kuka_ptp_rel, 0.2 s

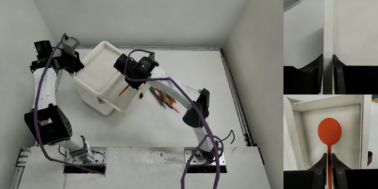R joints 58 121 129 -76 31 95, 310 71 240, 59 -2 -81, -56 -72 -40, 6. L joints 19 85 80 -40 43 34, 392 333 266, 71 -48 -52, -55 -83 2, 16. Camera -182 37 964, 50 -1 -87, 0 -100 2

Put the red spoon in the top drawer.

R: PTP_REL {A1 0.22, A2 0.85, A3 -0.42, A4 0.39, A5 -0.11, A6 -0.34}
R: GRIP(0.0)
L: GRIP(0.0)
